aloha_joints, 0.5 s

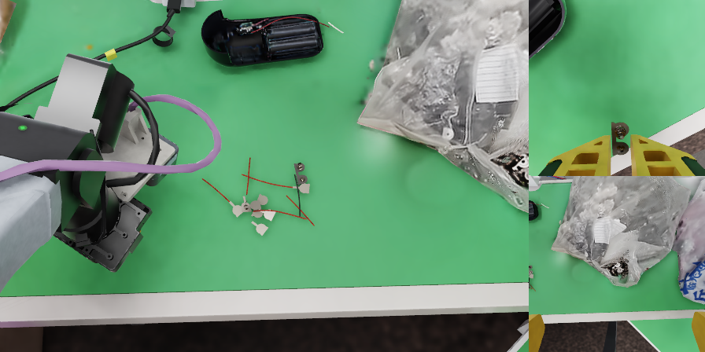R joints -13 78 98 -83 -6 -10, 277 -277 308, 46 -1 -89, -2 -100 -1, 93. L joints -16 85 52 -53 0 19, 242 160 61, 6 -3 -100, -57 -82 -2, 8. Camera 18 1 856, 33 0 -94, -3 -100 -1
[-0.282, 1.492, 0.912, -0.923, 0.007, 0.327, 0.09, -0.224, 1.356, 1.713, -1.455, -0.097, -0.175, 1.00]

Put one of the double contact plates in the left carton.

[-0.243, 1.537, 0.783, -0.718, 0.042, 0.426, 0.00, -0.224, 1.356, 1.713, -1.455, -0.097, -0.175, 1.00]
